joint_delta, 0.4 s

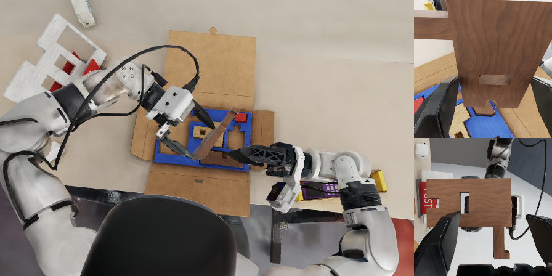R joints -39 -57 31 12 -72 -70 -61, 219 -54 170, -6 98 21, -13 -21 97, 64. L joints -91 62 -91 5 -68 -9 -70, 233 20 153, -37 -80 -48, -90 43 -1, 64. Camera 83 -21 684, 29 6 -96, 19 -98 0

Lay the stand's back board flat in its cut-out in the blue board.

R497528506477589523610501 L500500500500500500500459
